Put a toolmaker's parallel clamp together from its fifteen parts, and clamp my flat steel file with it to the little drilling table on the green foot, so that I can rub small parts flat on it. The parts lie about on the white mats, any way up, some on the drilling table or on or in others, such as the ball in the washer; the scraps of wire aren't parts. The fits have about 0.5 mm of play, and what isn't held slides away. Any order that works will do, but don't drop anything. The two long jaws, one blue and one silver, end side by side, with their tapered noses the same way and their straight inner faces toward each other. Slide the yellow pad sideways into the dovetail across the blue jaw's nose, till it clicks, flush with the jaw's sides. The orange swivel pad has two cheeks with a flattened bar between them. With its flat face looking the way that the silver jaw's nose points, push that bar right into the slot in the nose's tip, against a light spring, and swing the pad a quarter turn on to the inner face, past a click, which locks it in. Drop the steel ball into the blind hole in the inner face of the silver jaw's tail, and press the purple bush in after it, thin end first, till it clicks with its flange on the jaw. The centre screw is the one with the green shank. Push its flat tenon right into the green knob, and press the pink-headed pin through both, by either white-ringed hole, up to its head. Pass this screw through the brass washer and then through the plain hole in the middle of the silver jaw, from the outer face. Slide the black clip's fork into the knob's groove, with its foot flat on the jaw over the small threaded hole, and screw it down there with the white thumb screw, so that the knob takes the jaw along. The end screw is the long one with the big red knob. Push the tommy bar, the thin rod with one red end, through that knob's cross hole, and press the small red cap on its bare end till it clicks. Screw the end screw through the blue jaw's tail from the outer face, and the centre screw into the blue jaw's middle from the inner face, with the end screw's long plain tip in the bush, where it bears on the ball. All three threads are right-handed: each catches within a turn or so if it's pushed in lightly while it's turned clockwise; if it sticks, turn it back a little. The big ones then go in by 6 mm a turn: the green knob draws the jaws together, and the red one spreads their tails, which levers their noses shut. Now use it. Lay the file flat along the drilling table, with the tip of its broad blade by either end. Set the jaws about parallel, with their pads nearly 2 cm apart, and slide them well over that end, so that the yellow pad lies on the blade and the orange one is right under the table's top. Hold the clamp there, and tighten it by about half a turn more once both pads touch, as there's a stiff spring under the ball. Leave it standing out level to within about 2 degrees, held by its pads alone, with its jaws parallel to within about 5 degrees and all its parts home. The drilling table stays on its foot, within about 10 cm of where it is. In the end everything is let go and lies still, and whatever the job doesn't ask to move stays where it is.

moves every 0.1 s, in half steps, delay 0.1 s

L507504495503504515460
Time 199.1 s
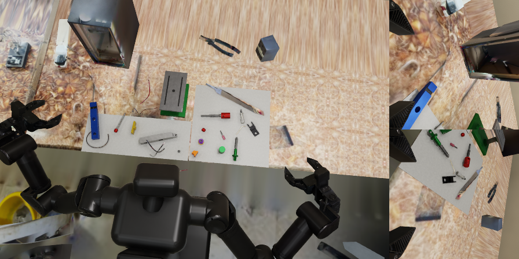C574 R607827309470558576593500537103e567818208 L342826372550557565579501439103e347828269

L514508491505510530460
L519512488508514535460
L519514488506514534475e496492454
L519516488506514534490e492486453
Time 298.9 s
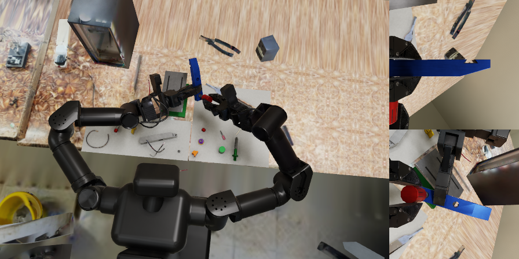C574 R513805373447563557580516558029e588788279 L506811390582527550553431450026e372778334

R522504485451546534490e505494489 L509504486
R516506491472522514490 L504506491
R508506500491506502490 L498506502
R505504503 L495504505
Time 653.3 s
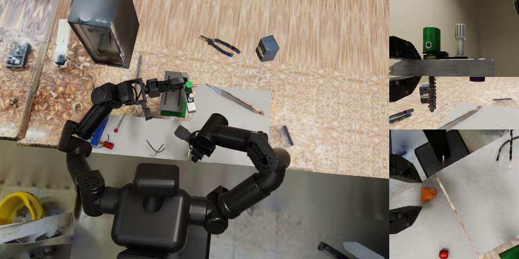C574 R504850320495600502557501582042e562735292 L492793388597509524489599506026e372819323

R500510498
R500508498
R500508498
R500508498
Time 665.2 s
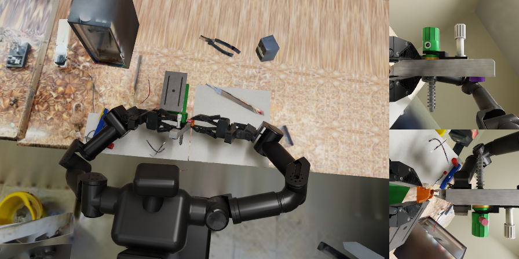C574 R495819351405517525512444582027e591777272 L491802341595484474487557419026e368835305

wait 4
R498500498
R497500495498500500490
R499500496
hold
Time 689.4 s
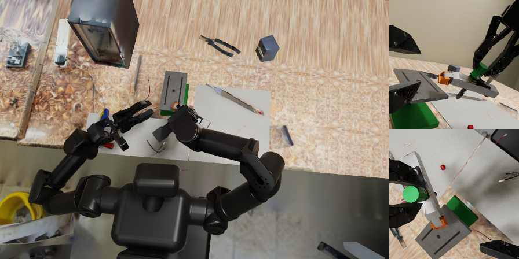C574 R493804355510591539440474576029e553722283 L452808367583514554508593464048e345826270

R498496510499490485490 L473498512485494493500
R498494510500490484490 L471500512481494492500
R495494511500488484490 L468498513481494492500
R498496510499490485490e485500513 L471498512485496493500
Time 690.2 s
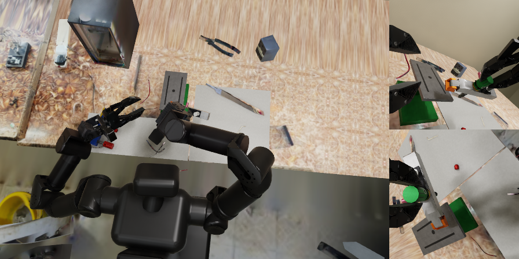C574 R489801358521588542422489562029e545720287 L442808370582519554520579441048e346827267

R496498507501488488490 L473498510485496494500
R497498505499486487490 L469500509481494494500
R495498505499484487490 L467498511481494496500
R496498507500488490490 L473498508484496496500
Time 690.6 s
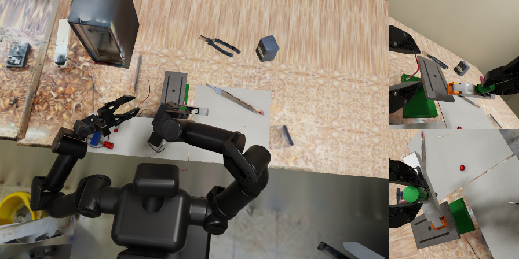C574 R487801359523587544415496552029e542719288 L436809371581523553525569432048e346827266

R497500505500488490490 L473498508484496496500
R495498505500484490490 L470500507480496497500
R493498505500482490490e505510513 L467498509480496497500
R495498505500486492490e507510514 L473496508486496499500
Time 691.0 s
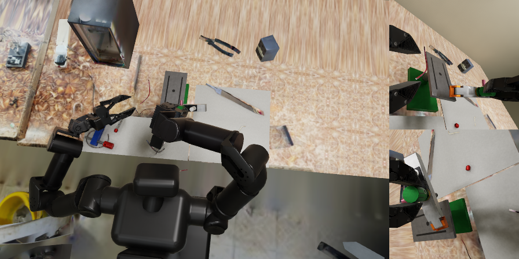C574 R485800360524585547409503541029e541719289 L431810372581528551528558423048e346826267

R493500503499486496490 L472498508486496499500
R493498505501484494490 L470502505482496500500
R491498504501482494490 L468502507480494499500
R495498503501486494490 L474498506484496500500
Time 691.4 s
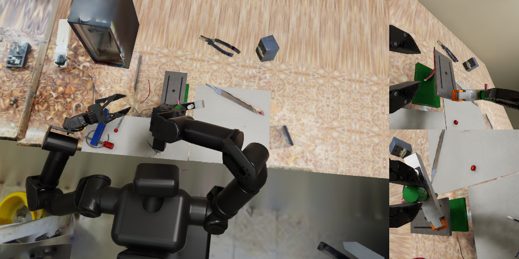C574 R482800360521584550404507528029e542720290 L426811372580534549531546417048e344824269

R495498503501486494490 L472500506483496502500
R493498505503482495490 L470502503481496502500
R491498504503480497490 L469502503481496502500e492482519
R496500501501484496490e515510507 L474500504485496503500
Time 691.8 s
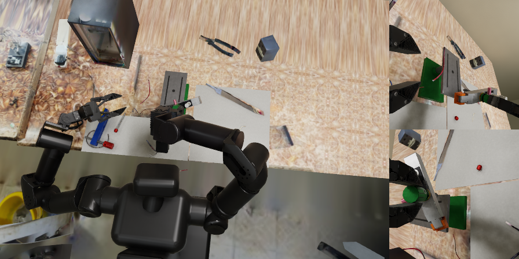C574 R480799360517582554402511515029e542721290 L421812372579541545533534412048e342820272

R496500499501484496490 L474500504485494503500
R494502499503482497490 L471504502480494506500
R492500500503480497490 L469504501480494506500
R494502499503486497490 L477500503487496505500
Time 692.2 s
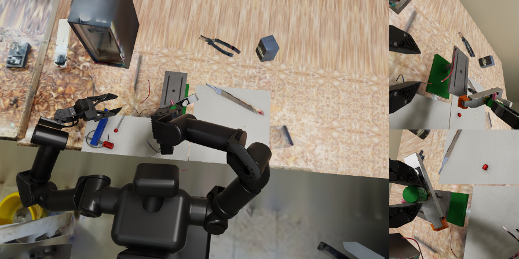C574 R478799360512581557401514501029e545722290 L416814372577549541535522409048e340816275

R494500501502486498490 L477504501485496505500
R494500501503480497490 L474508498482494508500
R494500501505480497490 L470508497479492510500
R496500501504486499490 L478502499486494507500
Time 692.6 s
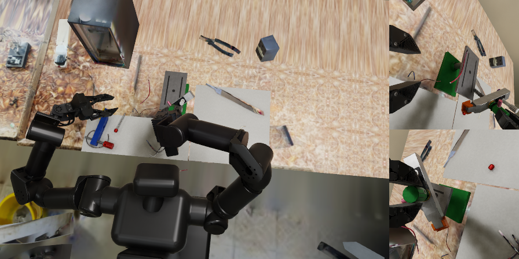C574 R475799360505580560402516487029e546722290 L411816372573557537538511408048e337810277

R496502499502486498490 L478502499488494508500
R494502499504482499490 L475508494484492509500
R492502498504478499490 L472510496481492510500
R496502499502486498490 L480504499488494508500
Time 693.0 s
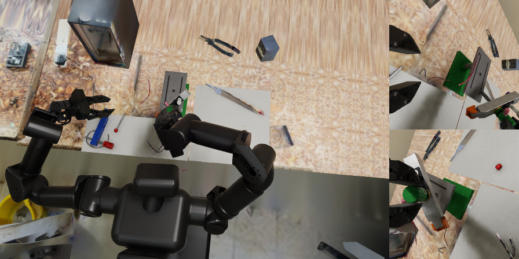C574 R473799359498578563405518474029e549723290 L406818370568565533542502409048e335804280

R496502501504486499490 L480508497488494509500
R494502501507480497490 L477514493483492512500
R494502499505478497490 L475514492480490514500
R496500499502486498490 L482506496488492509500
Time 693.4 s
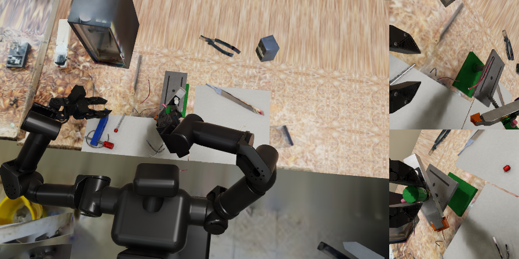C574 R472800358490576564410521461029e551724289 L402820369562573528546495412048e334796282

R496500501504486501490 L480506497490492510500
R493500503506480499490 L477512493485488511500
R494502501506478499490 L476516490484488515500
R496502501504488501490 L482508496490492510500
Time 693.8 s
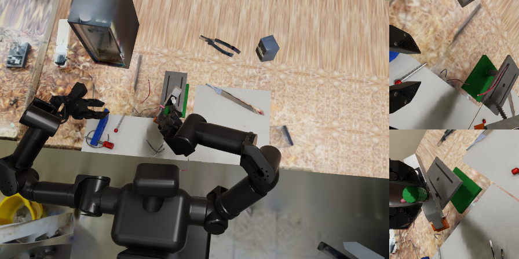C574 R470800358482574564417524449029e554726289 L399823367555580524553489416048e333788284

R498502502504488499490 L483508494489490512500
R493500503505480497490 L478514491487488513500
R493500503504478499490 L474514490486486517500
R497498503504486501490e517518506 L481510494491490512500
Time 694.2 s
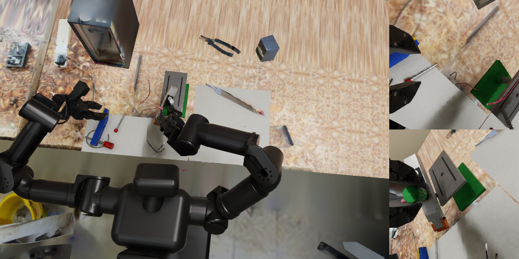C574 R469801357474573563425527439029e556728289 L396826365547586520560486421048e333779286

R497500503504486501490 L479512491491490512500
R493502503504480499490 L481520485487486513500
R495500505507480497490 L477522484484486515500
R497500505504488499490 L481514492489490512500
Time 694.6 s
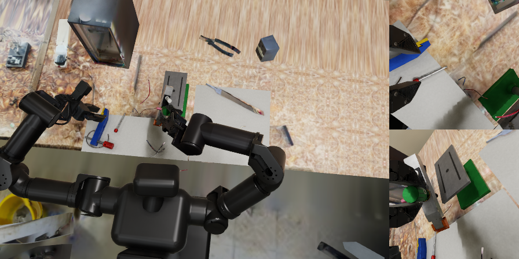C574 R468801358467572561435530430029e560731290 L393829363538591517567485428048e335770287

R495500505502486500490 L482516490491490512500
R494500507504480499490 L481520485489486514500
R498496510506478499490 L479522483486484515500
R499498506504486501490 L482516488491488512500e518448504
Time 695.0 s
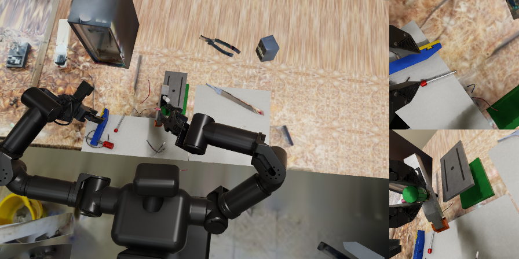C574 R467801358460571558446533422029e562733290 L390832361529595513575486435048e337762289

R499500506502486500490 L484516488491488512500e518444500
R496500509502480498490 L480514487493486515500
R497498512504480499490 L478516487493484515500
R498496510504486501490 L485516486491488510500e524452503
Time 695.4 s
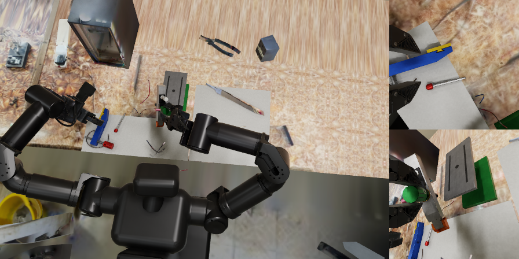C574 R467802359454572553458535416029e564736291 L387835358520597509582488444048e341753290

R498498508502486500490 L486514489493488511500e528446502
R496500507502484500490 L485514486495486513500
R498498510502486500490 L485516484493488513500
R496496509504486501490 L489514485493490511500
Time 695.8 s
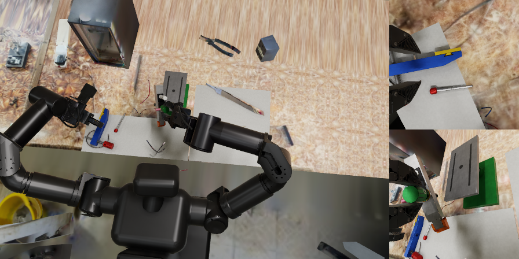C574 R467802360450572548469536412029e567738291 L385839355513599506588492452048e345745291

R496494509504488501490 L491514488496490509500
R496496507502490502490 L491514486496492507500
R496496507502490502490 L493512486496492507500
R497496512502492502490 L494510488497492505500
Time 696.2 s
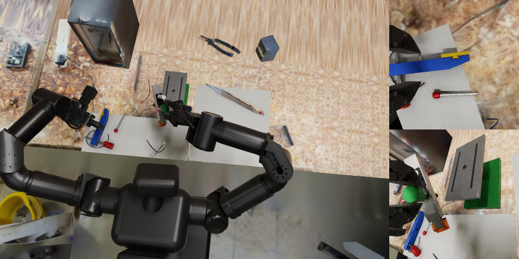C574 R467802361446572544478538410029e568740291 L384841353507600504591495459048e348741292

R498498508502494502490 L494510490497494505500
R498498508502494502490 L496510491497496505500
R499498506502494502490 L496508491497496505500
R499500506502494502490 L496508491497496503500
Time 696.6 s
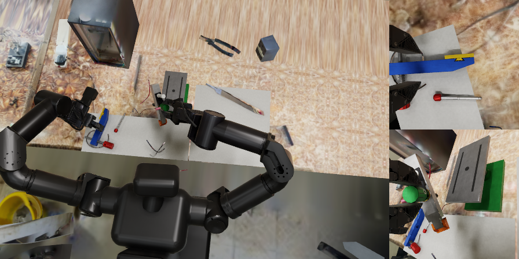C574 R467802362444572541483538409029e569741291 L383843351504600503593497463048e350739293

R498500508502494502490 L496506491497496503500
R498498508500496502490 L498506491497496503500
R499498506500496502490 L497506493499496504500
R499498506502494500490 L495508493499496504500
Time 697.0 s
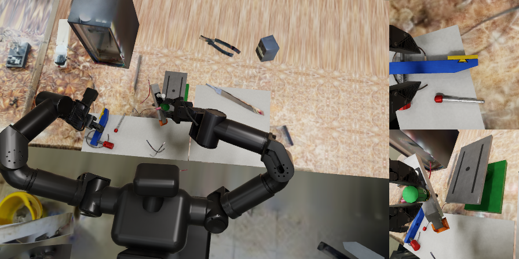C574 R467802363443572539486538409029e569742291 L383844350502600501594498466048e351738294

R497500505 L497506493
R498498508502492502490
R498498510502486502490 Le508492502
R501500513502486502490 Le508492502
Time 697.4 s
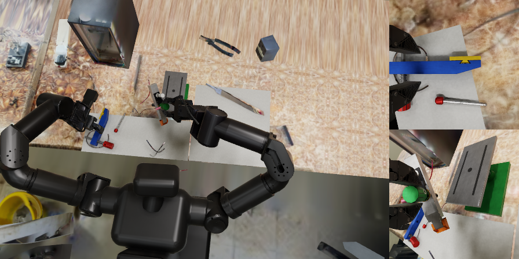C574 R467802363441573535493539408029e570743292 L382845349501600501595499468048e351737294

R500500510502486502490
R500500510500486502490
R500500508500492502490
R499500506
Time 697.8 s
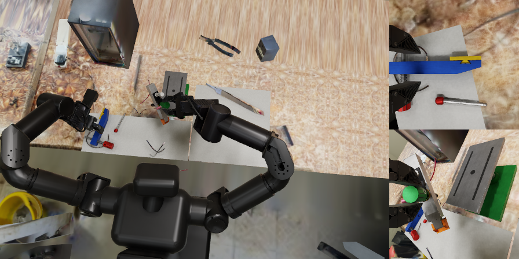C574 R467802365438573529502539408029e571745292 L382845349501600501595499468048e352736294

hold
hold
hold
hold
hold
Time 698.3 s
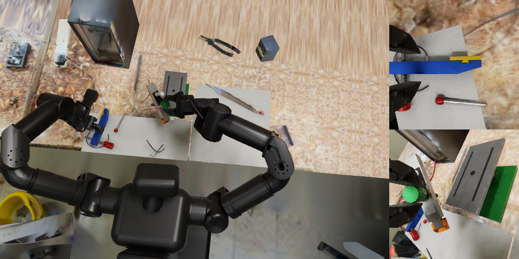C574 R467802365437572529502539408029e571745293 L382845349501600501595500468048e352736294

hold
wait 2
L500516500500500502493
L502530500500500502493
L501526494498500500494
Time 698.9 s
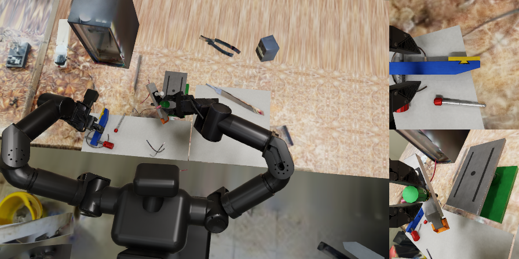C574 R467802365437572529502539408029e571745293 L382847350500600501595500468045e352737294

L503524495
L502524498
L501526496500500502500
L501518496
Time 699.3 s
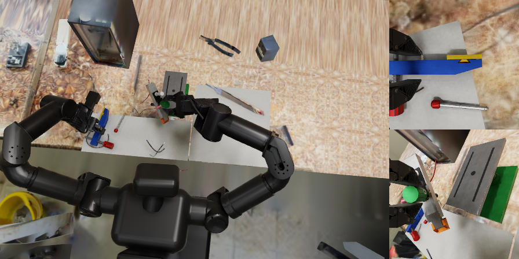C574 R467802365437572529502539408029e571745293 L383851350500600501595500468041e351739296

L501516494
L500514498
L499514496
L498514498
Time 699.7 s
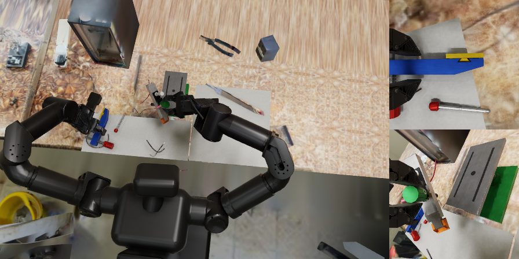C574 R467802365437572529502539408029e571745293 L383854349500600502595501468041e351740297

L500514498
L500512498
L500510498
L500506498
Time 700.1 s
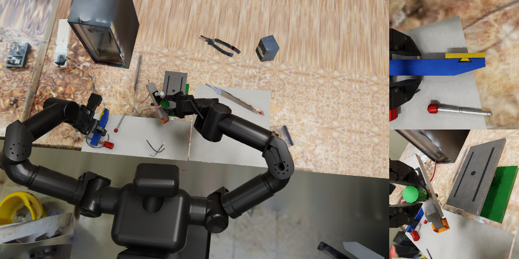C574 R467802365437572529502539408029e571745293 L383856349500600501595501468041e351741298

L500504498
hold
hold
L500502500500500500460
L500500500500500500460
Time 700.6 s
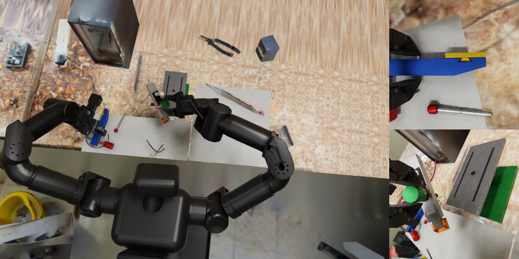C574 R467802365437572529502539408029e571745293 L383857349500600501595501468036e350741298

L500500500500500500469
L502500500500500498474
L502500500500500498474
L502500500500500500474
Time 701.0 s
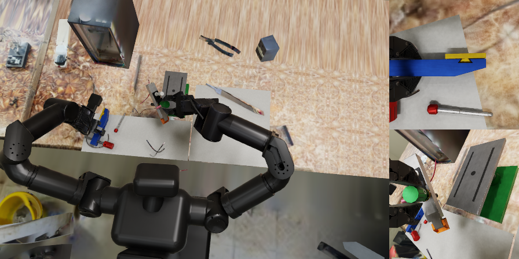C574 R467802365437572529502539408029e571745293 L382857349500600501595501468026e350741298

hold
hold
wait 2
Re491474488
Re479448477
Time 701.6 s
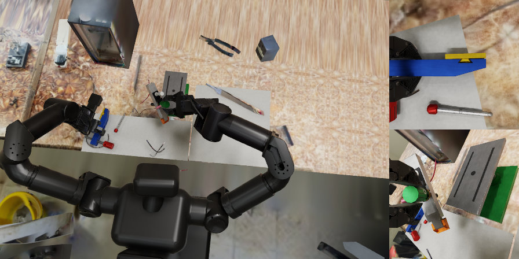C574 R467802365437572529502539408029e570744292 L383857349500600501595501468026e350741298

R505498503e470436470
R508496508e466436470
R508496508e467448476
R506496508
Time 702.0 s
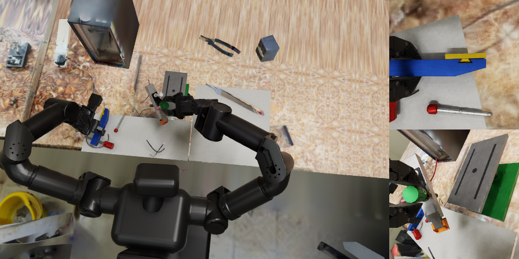C574 R466803364436572528502538408029e565734288 L383857349500600501595501468026e350741298

R505498505
R502498502
hold
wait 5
L500488500
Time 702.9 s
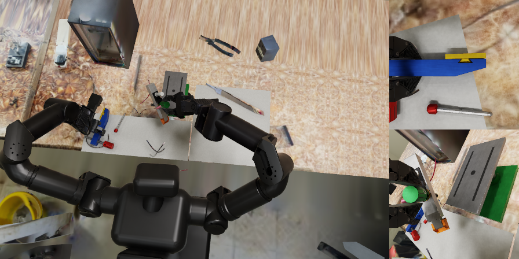C574 R467802365437572529502539408029e563731286 L383857349500600501595501468026e350741298

L500476500
L497468505
L496464509
L495464511
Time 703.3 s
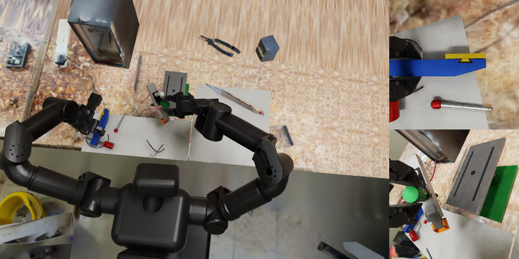C574 R467802365437572529502539408029e563731286 L383853348500600500595500468026e351739297

L495464511
L495464511
L497464512
L499470520502510502490
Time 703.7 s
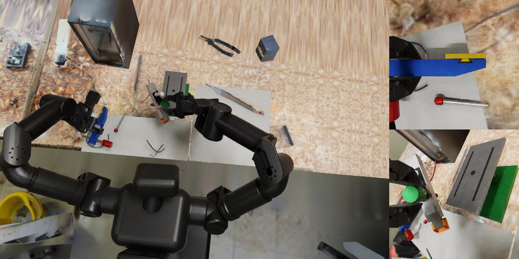C574 R467802365437572529502539408029e563731286 L383848348500600500595500468026e353737295

L502476529501520504490
L503482531501522506490
L505488530499524506490
L507490530497524505490
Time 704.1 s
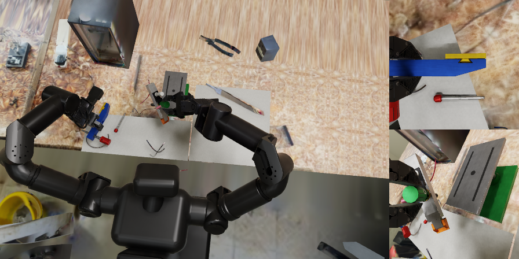C574 R467802365437572529502539408029e563731286 L384844353498600500589502455026e355736299

L509490533499524504490
L503494521500516502490
L506492520500516502490
L506490526500522502490e518496519
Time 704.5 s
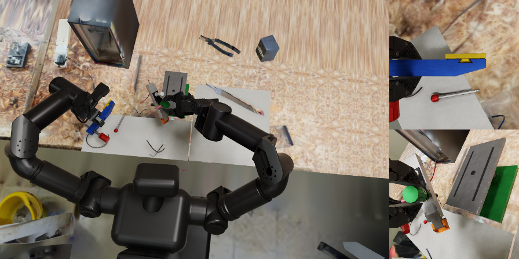C574 R467802365437572529502539408029e563731286 L385842357495600499582503442026e358737304

L511488531500524502490
L510490529502526502490
L510490529500528502490
L511492523500524500490
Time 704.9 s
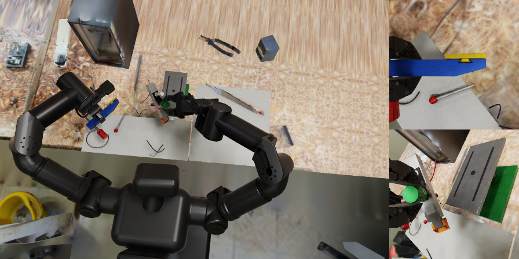C574 R467802365437572529502539408029e563731286 L387841363494600499570503428026e360737307

L513492524502524500490
L515490526502528498490e508492500
L513490525502526498490e508492500
L509488525502524498490
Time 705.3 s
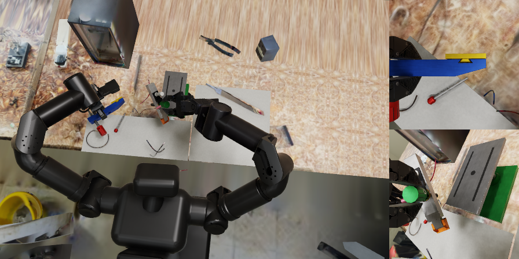C574 R467802365437572529502539408029e563731286 L390840367495600500555502416026e361737309

L510488527505526497490
L511490523505524497490
L511490523505524495490
L513488525507526495490
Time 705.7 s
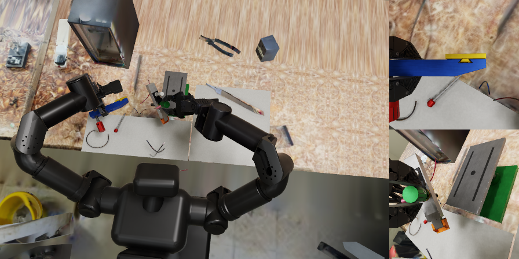C574 R467802365437572529502539408029e563731286 L393839371498600502538503407026e361737308

L509490523507522495490
L512490521508522494490
L515488524508526492490
L512488521508520494490
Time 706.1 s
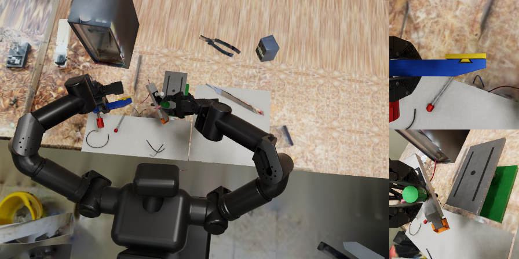C574 R467802365437572529502539408029e563731286 L396838375503600506520505402026e359738306

L512490521510520494490
L517490524514526493490
L512490517512520494490
L512490517512520492490
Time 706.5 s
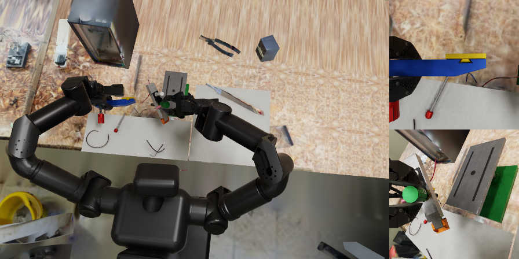C574 R467802365437572529502539408029e563731286 L399837379509599511504511401026e355740304

L517488522514526491490
L512490517512518492490
L513490515514518493490e473528485
L520488521519524490490
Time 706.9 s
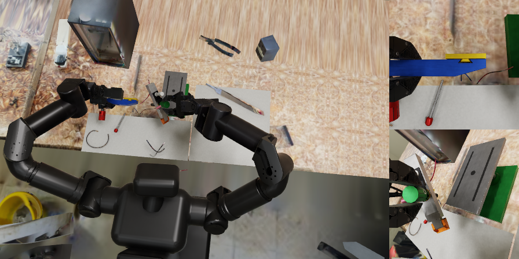C574 R467802365437572529502539408029e563731286 L402836382516597517489519402026e351744302

L517490514514516491490
L515490516516516493490
L522488519523526491490
L513490513516516493490
